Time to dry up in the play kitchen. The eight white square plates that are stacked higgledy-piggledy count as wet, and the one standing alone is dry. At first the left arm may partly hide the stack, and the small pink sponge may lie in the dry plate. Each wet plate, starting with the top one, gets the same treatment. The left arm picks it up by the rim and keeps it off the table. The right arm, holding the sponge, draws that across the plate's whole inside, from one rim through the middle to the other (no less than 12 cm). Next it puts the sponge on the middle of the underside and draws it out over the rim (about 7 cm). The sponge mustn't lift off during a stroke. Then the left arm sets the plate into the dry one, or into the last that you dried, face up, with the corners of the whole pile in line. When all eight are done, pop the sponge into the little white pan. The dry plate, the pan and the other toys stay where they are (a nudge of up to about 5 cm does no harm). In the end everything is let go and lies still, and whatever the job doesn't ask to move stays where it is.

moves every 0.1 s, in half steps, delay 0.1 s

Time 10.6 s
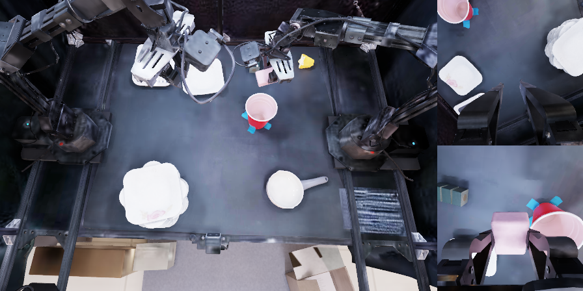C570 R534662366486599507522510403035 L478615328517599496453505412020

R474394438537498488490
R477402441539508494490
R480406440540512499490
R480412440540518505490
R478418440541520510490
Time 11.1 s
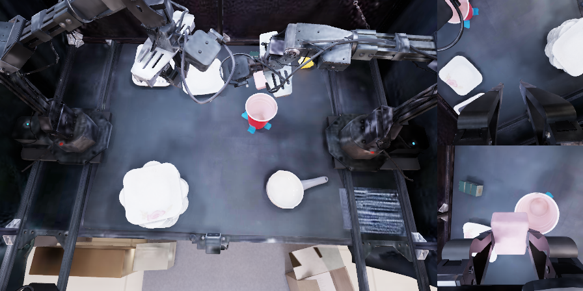C570 R531643351496594533520533408035 L478615328517599496453505412020

R478430440541524516490
R476440437540524520490
R477450433541526524490
R477456429539526530490
R474466422540526536490
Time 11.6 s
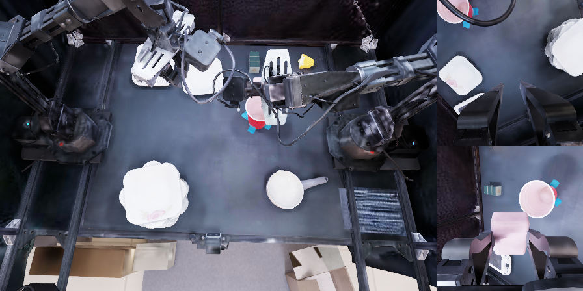C570 R527632336496580560498560420035 L478615328517599496453505412020

R474474418538522540490
R476486410539520544490 L497516489493504510500
R477494406538518550490 L494532477484506520500
R479506400537512554490 L490566455466514538500
R480516395535506558490 L483588441452518553500
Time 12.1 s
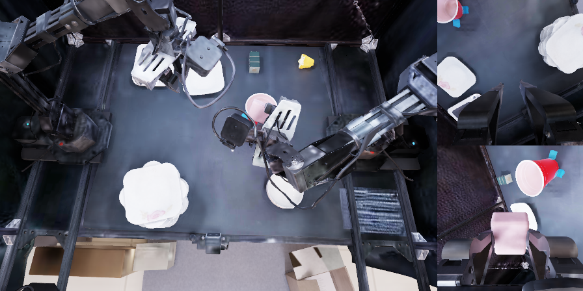C570 R523631317487558581465573442035 L477617325509599490450495414020

R484530389534500562490 L478606431438522563500
R488540388532496563490 L475614428431524568500
R496556389529488565490 L471614427423518565500
R502568390527482564490 L470610429420512562500
R505566408522480554490 L474600437424500555500
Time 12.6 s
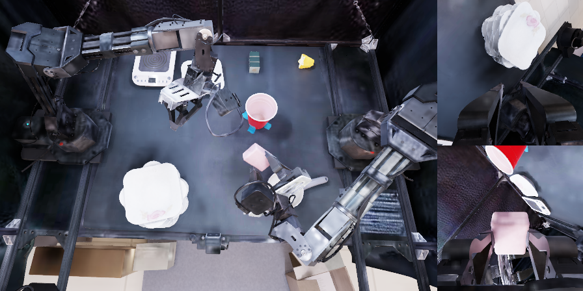C570 R521642293466528590433560456035 L472640310463577448454436438020

R509558426518480545490 L475588441429492551500
R504532457511486528490 L483560458451490534500
R502514478508492517490 L489538474467490522500
R500498492504496509490 L496516486482494512500
R499492498502498507490 L497508495490496505500
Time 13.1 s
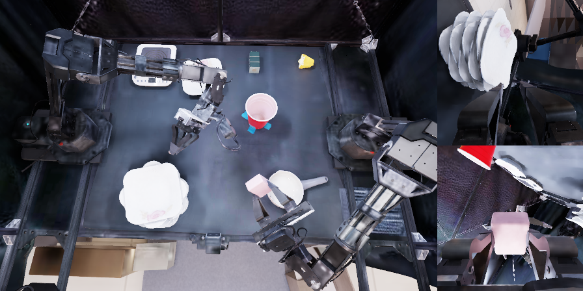C570 R523653281453510587425548454035 L468654300450540423478408466020

R499490498500498506490 L499502498493500502500
R499490498500498506490 L498502499495500503500
R499490498502498507490
R499490498500498506490
R501492498
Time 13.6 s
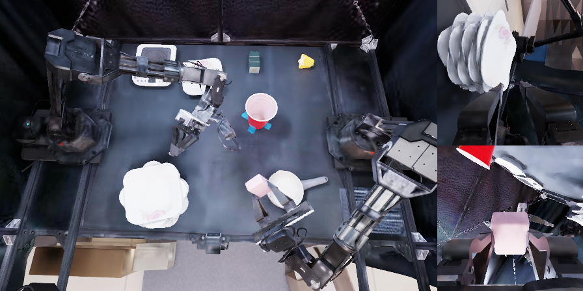C570 R523653281452509587425547454035 L468655300450538422480408468020

R501494498
R501496498
hold
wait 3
L498530501
L495558503
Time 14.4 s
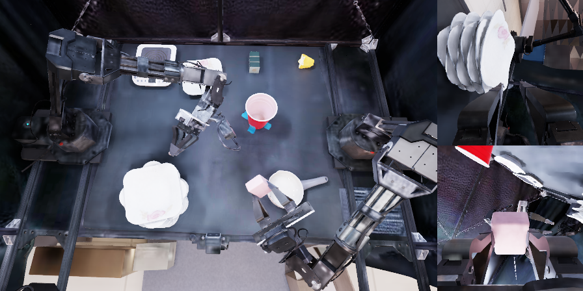C570 R523653280451508587425546454035 L468656300450536422480407469020

L497552503
L497548503499500502500
L495548503
L497540503
L491520489
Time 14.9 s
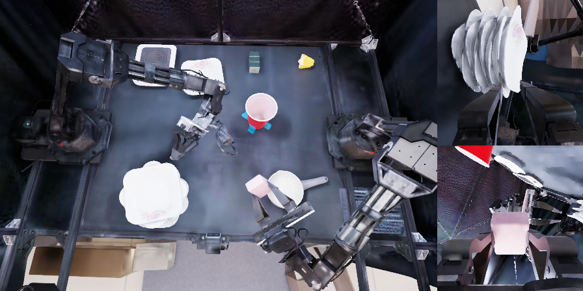C570 R523652280451508587425546453035 L467666300449535421480406471020

L485510479
L482504474
L485496473
L485490473
L488490476
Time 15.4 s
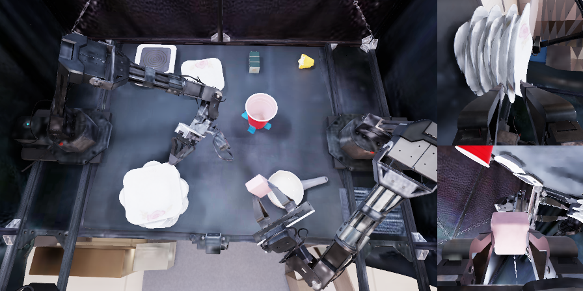C570 R523652280451508587425546453035 L464670297449534421483406470020

L490490478
L490488483
L490490483
L490494483
L492494483
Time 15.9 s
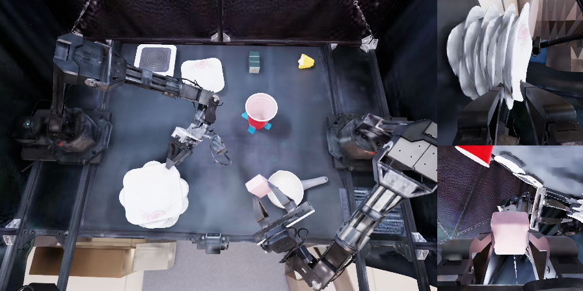C570 R523652280451508587425546453035 L462670295449534421483406470020

L495492488
L498490493
L498490493
L498490493
L497492495
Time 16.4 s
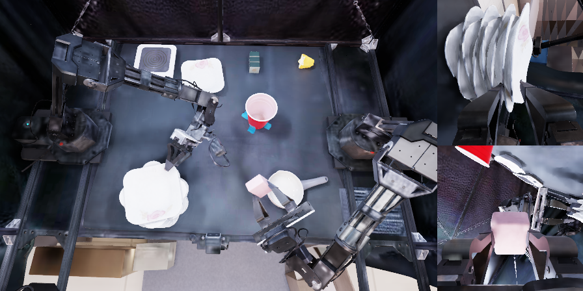C570 R523652280451508587425546453035 L462670294450535421482406470020

L497494495
L497498495
L497498495
L499498496
L499500496
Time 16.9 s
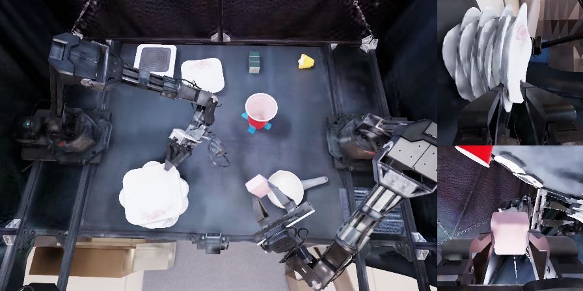C570 R523652280451508587425546453035 L462669293450536421481407470020

hold
hold
hold
L500500500500500500480
L500500500500500500480
L500500500500500500492
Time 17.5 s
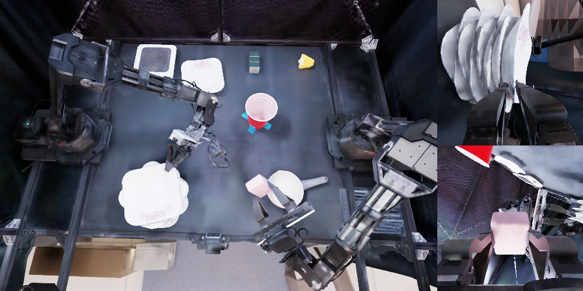C570 R523652280451508587425546453035 L461669293449536422481407470008

L501500504500498500494
L501500504500498500494
L501500504500498500494
L501496504
L501492502
L503474503
L503456503
L512432503506496500494
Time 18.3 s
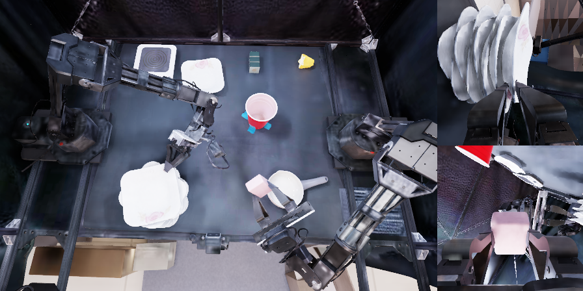C570 R523652280451508587425546453035 L461668292449536422481407470008

L520418504513494498494
L533406501533488493494
L542400498551482490494
L549406495566470486494
L554412494574460482494
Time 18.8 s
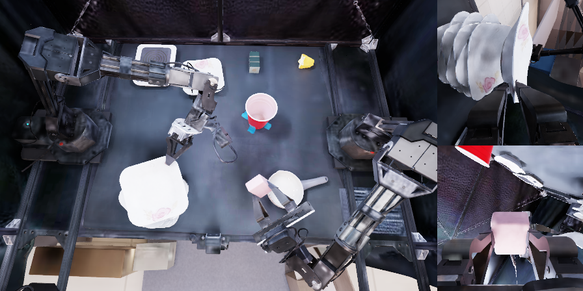C570 R523652280451508587425546453035 L467651293456554428485417446008

R498498501 L554426501573448477494
R496498501 L552434507572440475494
R478494504 L554446515568434467494
R459488505498500499490 L556454522565430462494
R427478515 L561462534561430455494
